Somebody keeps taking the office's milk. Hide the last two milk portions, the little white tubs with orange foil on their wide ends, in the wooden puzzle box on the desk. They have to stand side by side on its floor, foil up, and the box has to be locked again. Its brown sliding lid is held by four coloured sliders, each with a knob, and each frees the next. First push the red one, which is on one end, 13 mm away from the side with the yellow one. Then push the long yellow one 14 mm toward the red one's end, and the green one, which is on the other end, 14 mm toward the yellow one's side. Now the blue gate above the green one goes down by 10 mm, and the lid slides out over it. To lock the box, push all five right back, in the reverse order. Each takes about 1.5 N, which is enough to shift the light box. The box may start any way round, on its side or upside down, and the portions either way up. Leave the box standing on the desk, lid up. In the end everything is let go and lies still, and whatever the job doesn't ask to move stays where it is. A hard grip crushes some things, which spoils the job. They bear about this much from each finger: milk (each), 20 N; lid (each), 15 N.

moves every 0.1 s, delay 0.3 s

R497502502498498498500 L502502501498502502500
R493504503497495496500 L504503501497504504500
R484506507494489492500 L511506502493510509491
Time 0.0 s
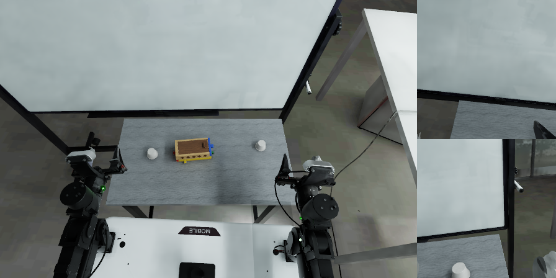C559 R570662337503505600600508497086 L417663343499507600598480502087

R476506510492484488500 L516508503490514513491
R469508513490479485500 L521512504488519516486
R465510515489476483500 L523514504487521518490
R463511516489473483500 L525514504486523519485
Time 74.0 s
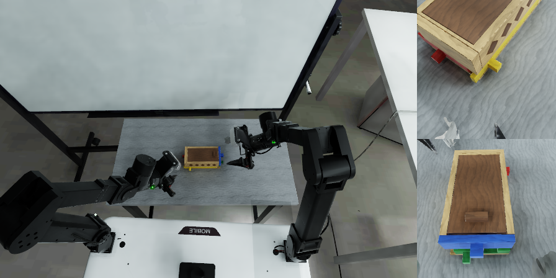C559 R517696355418556497498501600085 L468703339550571550567505426026

L517485501503505491500
L517484501502506491500
L517484501502506492500
L514488500502505493500
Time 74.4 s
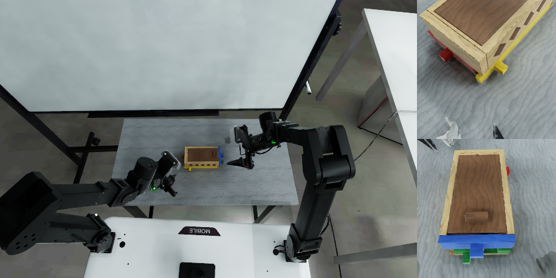C559 R517696355418556497498501600085 L468703339547570553571505430026

L509493500501503496500
L505496499500502498500
L502498499
hold
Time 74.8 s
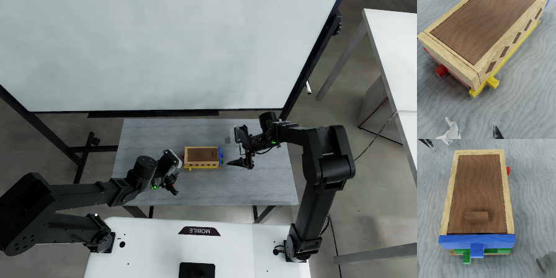C559 R517696355418556497498501600085 L471700339553566553569502428026

hold
hold
hold
R493504500 L500500500500500500474
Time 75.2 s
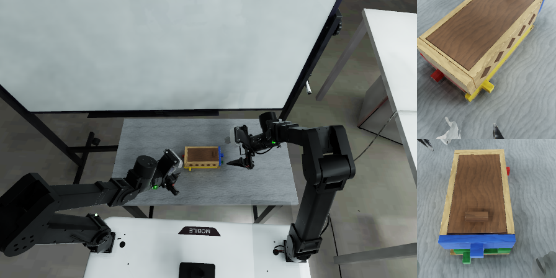C559 R517696355418556497498501600085 L472699339555566552568501427026

R487509500500499500500 L500500500500500500474
R479515500 L500500500500500500488
R475518500
R477516501 L503505502
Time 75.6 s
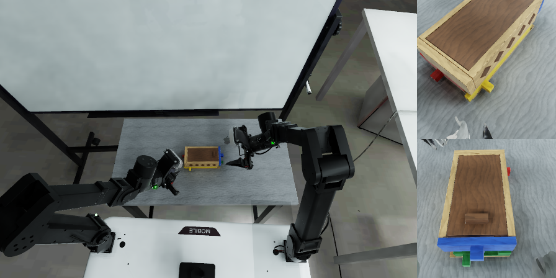C559 R514698355417556496497502600085 L472699339555566552568501427000

R482513503 L505509504
R492508505501501498474 L511515510501499499500
R499504504501501498474 L515519515
R502504503501501495486 L513513516502498499500
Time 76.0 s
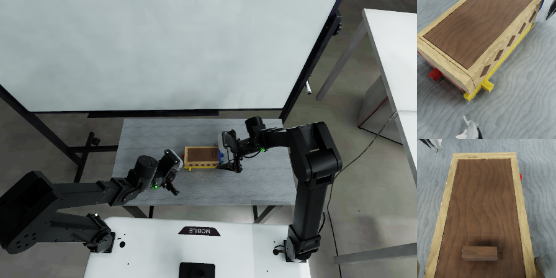C559 R506703354417555495495502600085 L473701339554567551568501426000

R502505503501501492488 L510506514503498499500
R503506503502501492488 L509501509
R503506502501501494488 L508501504
R504505501501501495490 L512499503
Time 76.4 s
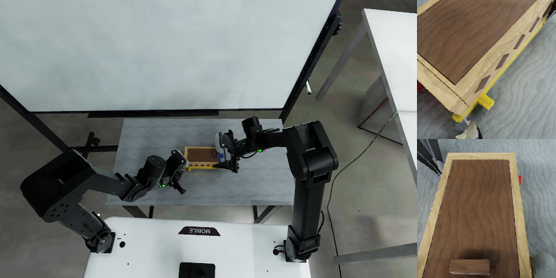C559 R504704354418557495495502600073 L478708344554566552568501427000

R504505501501501495490 L515500503
R504505501500502495490 L515499502
R503505501500502496490 L512499502
R503505501500501497490 L507499502
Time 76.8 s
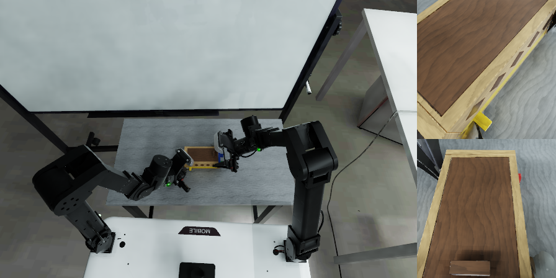C559 R504704355419558495495501600073 L482708345554566552569502427000

R502504500 L507498500
R502504499 L500495496
R502503499 L494493492
R502503499 L487492490500504498500
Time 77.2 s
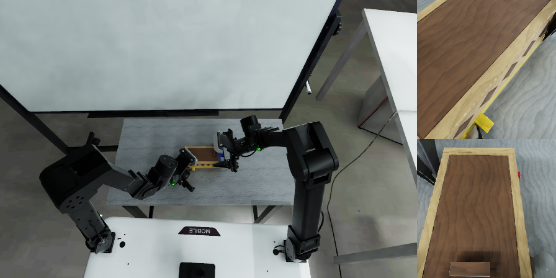C559 R504704355420560496495500600072 L484709345552567553570503429000

R502503499 L482494491500506500500
R501503500 L481496495500514502500
R501503500 L482498498500522502500
R501502500 L482498503499529502500
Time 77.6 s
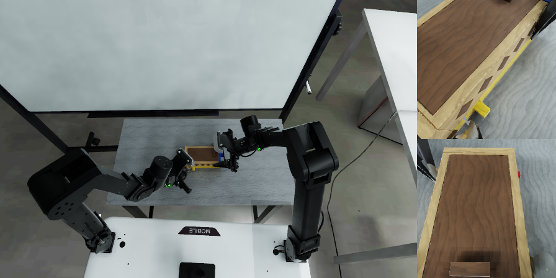C559 R504704355420560496495500600072 L481706343556565552568501426000

R501502500 L483497506500534502500
R501502500 L488499514500532502500
R501502500 L494504519499528502500
R501502500 L498505527499525502500
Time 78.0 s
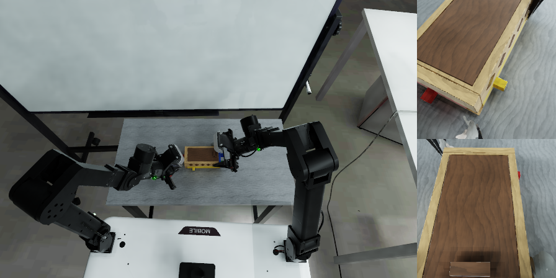C559 R504704355420560496495500600072 L474703346566566536547501412000

R501502500 L498504532499524501500
R501502500 L503507520499517500500
R501502500 L507509506498511500500
R501502500 L513511497497506499500
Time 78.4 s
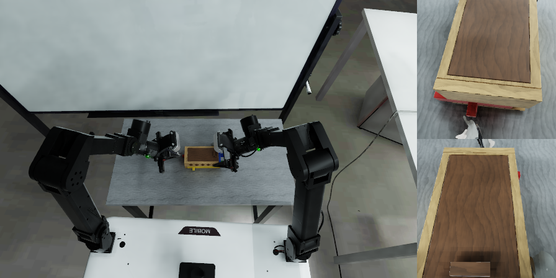C559 R504704355420560496495500600072 L472704361573568510512502401000

R501502501 L515510497498503499500
R501502500 L511506494
R501502500 L505501493
R501502500 L502501489
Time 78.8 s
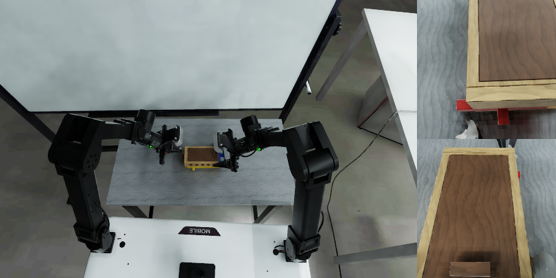C559 R504704355420560496495500600072 L475708363573568503503500400000

R501502500 L502500485
R501502500 L503499485
R501502500 L503499483
R501502500 L504499483
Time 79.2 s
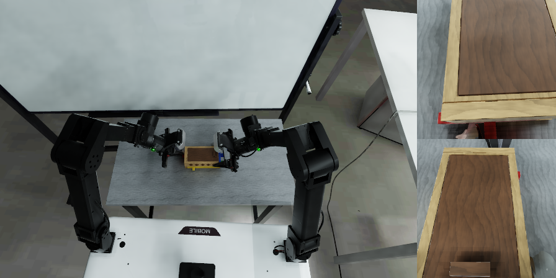C559 R504704355420560496495500600072 L476709360573568503503501400000

R501502500 L504500485
R501502500 L503500488
R501502500 L503500489497502498500
R501502500 L499498494496502498500
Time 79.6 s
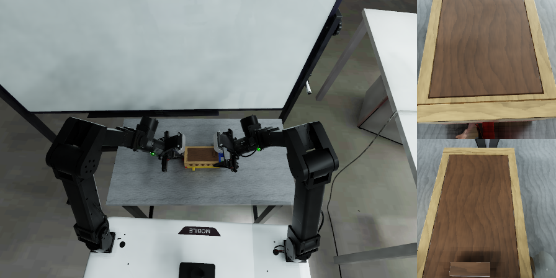C559 R504704355420560496495500600072 L476708357572569505504503400000

R501502501 L494496500496502498500
R501502500 L490491501497502498514
R501502500 L487489501498501499514
R501501501500501502514 L490487496498502499528
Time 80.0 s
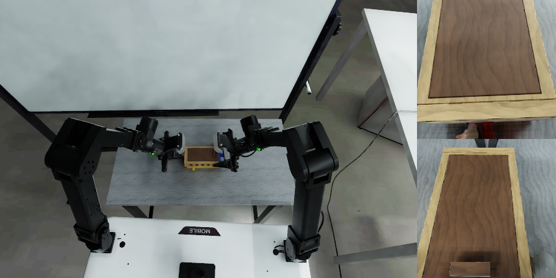C559 R504704355420560496495500600072 L475707358573568504504502400000

R501500501499501505514 L492485494499502499519
R497494500499499508510 L492485492499501499527
R491482504503497511500 L492485493499501498519
R495477503503497511500 L493487493499501498521
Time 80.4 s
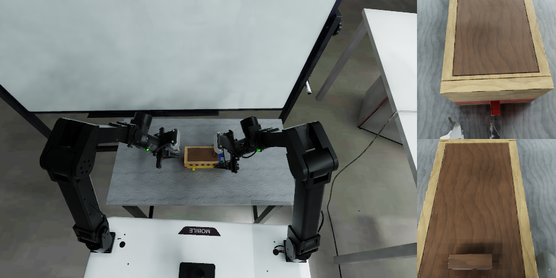C559 R507709354423564496498504600084 L471703359573569503503501400030

R501474503503497510500 L494489493498501499513
R512465503503496510500 L498493495499501499506
R520459504503496511500 L500496496
R516461504503496511500 L501498496
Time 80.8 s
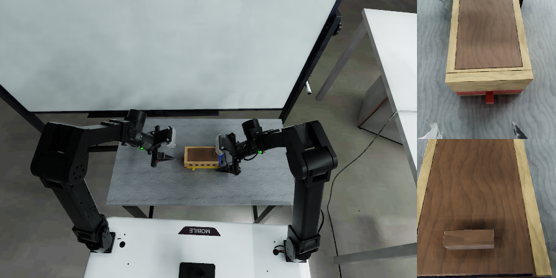C559 R508709354423564497500505600085 L468699358573568503503501400056

R507466502503496511500 L501498496
R497472501503496511500 L501499496
R492476503504497511500 L501499496
R490478504505497510500 L501499497
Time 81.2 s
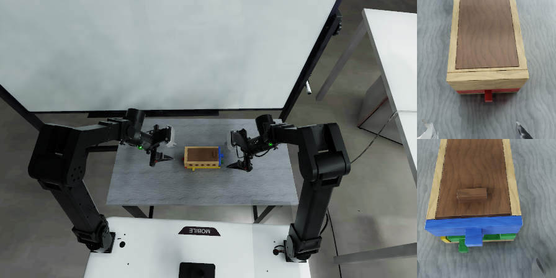C559 R519702354423564496499506600085 L467698357573568503503501400059

R490479505505497510500
R490480505504498510500
R490480505504498510500
R491483503503498509500
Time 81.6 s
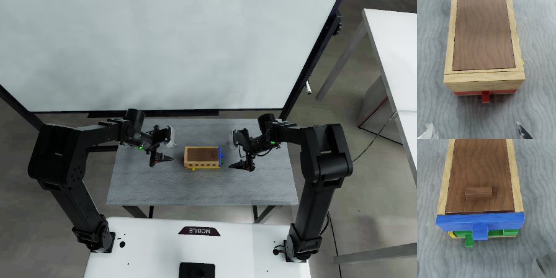C559 R519701354423564495499506600085 L467697357573568502503500400059

R494488502502498507500
R496493501501499504500
R498496500
R499498500
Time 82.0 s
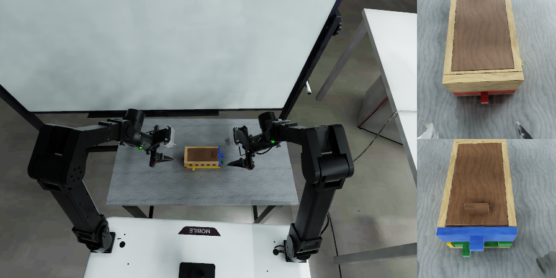C559 R517698355420559496497502600085 L467697357574568502503500400059

hold
hold
hold
hold
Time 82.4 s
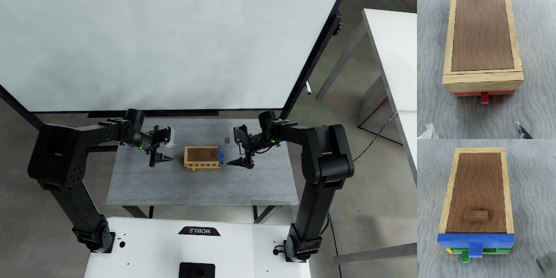C559 R517696355418557496496501600085 L467697357574568502503500400059

hold
hold
hold
hold
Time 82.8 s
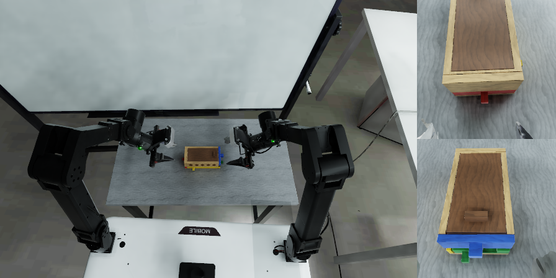C559 R517696355418557496496501600085 L467697356574568502503500400059

hold
hold
hold
hold
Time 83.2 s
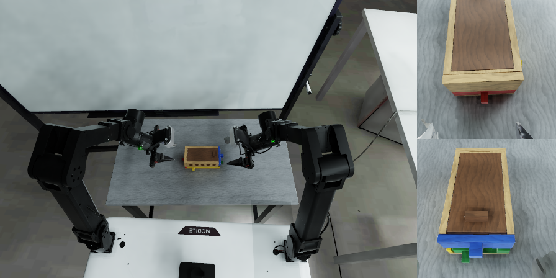C559 R517696355418557496496501600085 L467697356574568502503500400059

hold
hold
hold
hold
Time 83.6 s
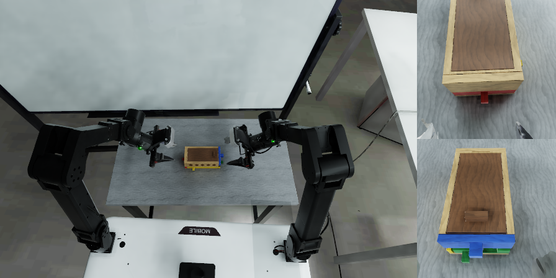C559 R517696355418557496496501600085 L467697356574568502503500400059

done
